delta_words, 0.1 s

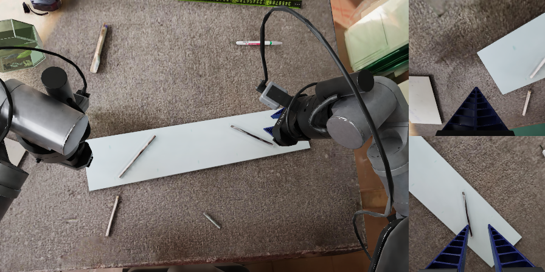R 301 763 244, -27 94 22, 52 -5 86, 36. L -151 798 143, 0 100 0, 95 0 -31, 0. Camera 841, 18 95 25, 98 -18 0

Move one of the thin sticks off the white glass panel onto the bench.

R left 7 down 9 near 4 tipnear 2 ccw 3 tipright 1 L right 0 tipaway 0
